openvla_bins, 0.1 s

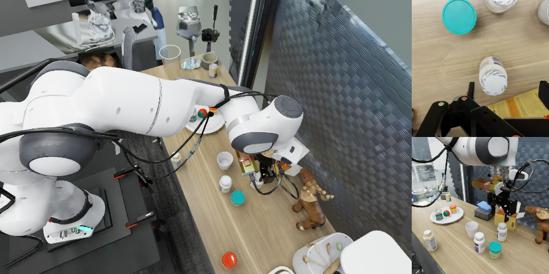R 185 116 808, -2 54 84, -20 -83 53, 78. Camera 873, 0 -52 -85

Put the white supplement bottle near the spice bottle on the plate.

129 130 128 128 127 127 225
